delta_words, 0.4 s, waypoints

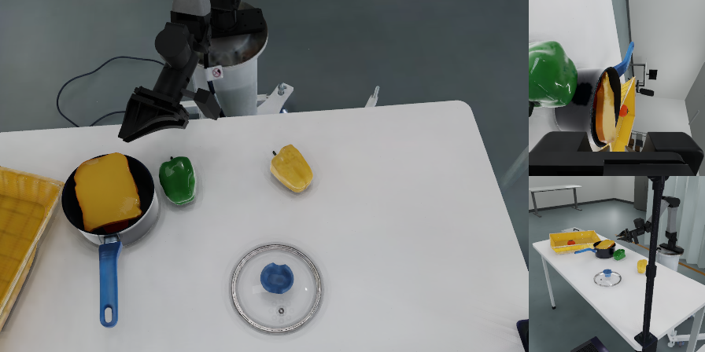R -258 840 556, -37 30 -88, -15 -95 -26, 21. Camera 971, 1 87 48, 100 -1 0

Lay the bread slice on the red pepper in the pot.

R left 16 up 6 near 31 tipaway 17 tipright 8 close 6
